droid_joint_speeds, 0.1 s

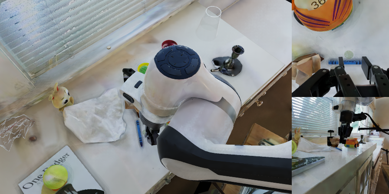R joints 6 -19 -4 -151 3 139 -42, 438 28 50, 13 4 -99, -68 73 -6, 34. Camera 323 208 666, 25 -38 -89, -84 -55 0

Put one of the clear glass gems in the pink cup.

[0.01, 0.08, 0.00, -0.07, 0.02, 0.15, -0.01, 0.60]
